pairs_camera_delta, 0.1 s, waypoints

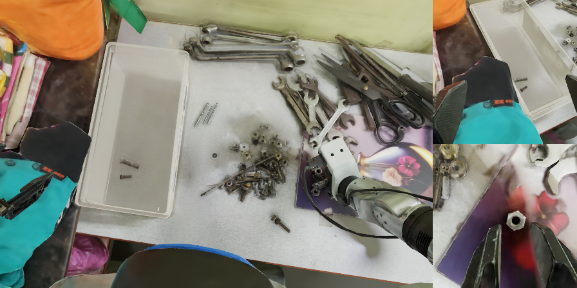R 222 64 713, -19 -16 97, 91 -39 12, 24. L -269 27 468, 43 -50 75, 86 47 -18, 82. Camera 722, 0 -27 -96

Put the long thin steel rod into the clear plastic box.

R: position x=+0 y=+1 z=+0 rotation rx=+0.3 ry=+0.3 rz=+0.3 grip=-1 | L: position x=+0 y=+0 z=+0
